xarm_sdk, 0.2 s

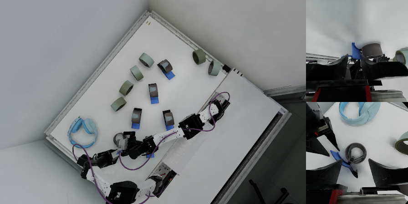R 325 243 69, 73 46 -50, 53 -85 0, 92. L 314 343 48, -15 -29 -95, 85 -52 2, 41. Camera 292 -6 1184, 4 -6 -100, -78 -62 1
right.set_servo_cartesian([325.0, 242.9, 68.9, -179.5, -60.2, 31.6])
right.set_gripper_position(850)
left.set_servo_cartesian([314.2, 342.5, 48.2, 178.6, 18.9, 57.9])
left.set_gripper_position(376)

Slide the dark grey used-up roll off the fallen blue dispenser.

left.set_servo_cartesian([307.5, 339.5, 42.6, 179.7, 20.1, 57.7])
left.set_gripper_position(370)
